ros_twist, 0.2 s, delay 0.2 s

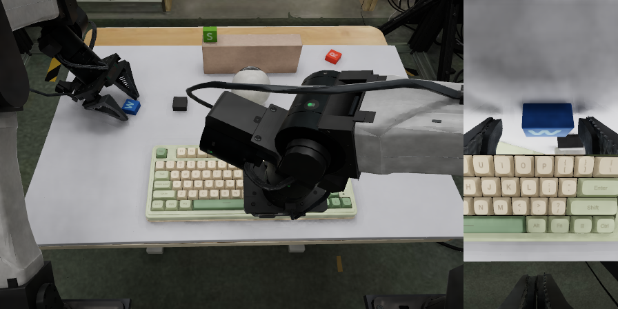R 157 -38 99, 20 0 -98, 0 -100 0, 0. L 420 243 20, -13 -52 -85, 97 -26 1, 51. Camera -47 36 550, 54 -2 -84, -2 -100 1

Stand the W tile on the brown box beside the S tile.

right_twist: {linear: {x: 0.000, y: 0.000, z: 0.000}, angular: {x: 0.00, y: 0.00, z: 0.00}}
right_gripper: {position: 0.000}
left_twist: {linear: {x: 0.000, y: 0.000, z: 0.002}, angular: {x: 0.00, y: 0.00, z: 0.00}}
left_gripper: {position: 0.021}
